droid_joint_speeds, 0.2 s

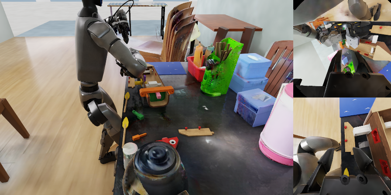R joints -44 -50 63 -40 72 51 -18, 140 7 73, 10 64 -76, 92 -36 -18, 47. L joints -45 68 -17 -28 -4 -58 -65, 155 45 258, -9 -76 -64, 34 58 -74, 23. Camera -124 -886 519, 33 78 -54, 92 -39 0

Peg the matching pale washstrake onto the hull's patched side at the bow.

[-0.11, 0.24, 0.10, 0.17, 0.12, 0.30, -0.40, 0.42, -0.32, 0.02, -0.07, 0.00, -0.06, -0.17, -0.13, 0.73]
